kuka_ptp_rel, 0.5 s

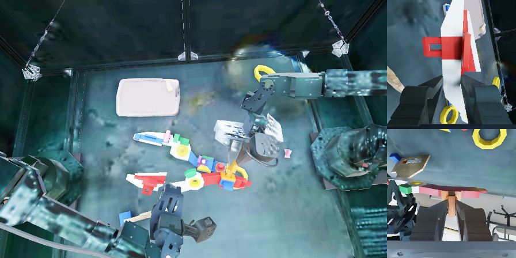R joints -18 -2 20 47 69 -118, -28 -80 198, -61 33 -72, -19 -94 -27, 11. L joints -30 21 2 40 94 -18, -70 92 152, 75 -4 -66, 61 -35 71, 24. Camera -168 27 795, 37 -3 -93, -9 -100 -1

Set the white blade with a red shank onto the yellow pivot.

R: PTP_REL {A1 0.51, A2 -0.42, A3 0.81, A4 -0.04, A5 -1.20, A6 -17.14}
R: GRIP(6.9)
L: PTP_REL {A1 0.00, A2 0.00, A3 0.00, A4 -0.08, A5 -0.02, A6 0.00}
L: GRIP(11.0)
